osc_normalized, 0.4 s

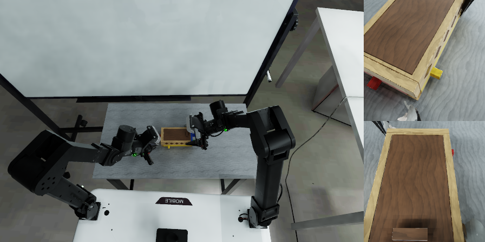R 323 -45 5, -7 80 -59, 100 8 0, 72. L 268 91 3, 41 -63 -66, -84 -55 1, 0. Camera -86 -24 817, 51 1 -86, 4 -100 1

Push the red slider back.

[0.000, 0.006, 0.013, 0.027, -0.008, 0.011, -0.40, 0.330, 0.079, 0.009, 0.020, 0.015, -0.505, 1.00]
